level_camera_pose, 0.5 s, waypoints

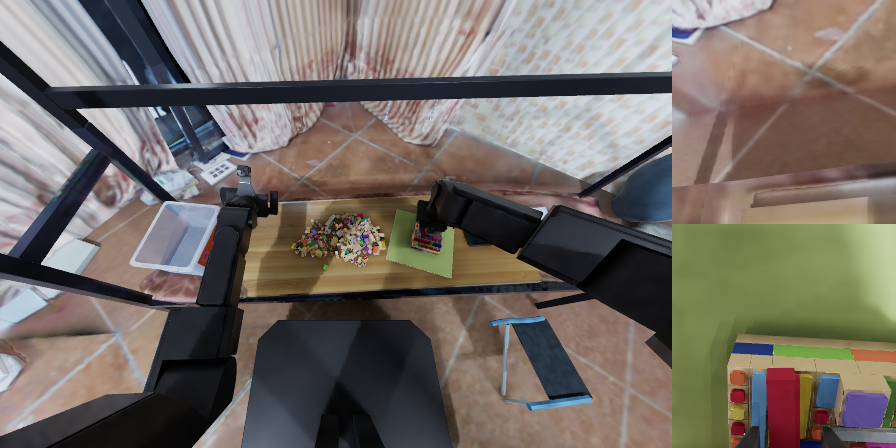R 268 571 309, 0 100 0, 97 -1 -25, 23. L -241 505 396, -8 51 86, 99 14 1, 99. Base. Camera 622, 0 87 50, 100 1 0
R567643327500600500597499475023 L440626349492551586599514501099 B500500500

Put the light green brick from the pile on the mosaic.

R558635325501600499600499493023 B500500499
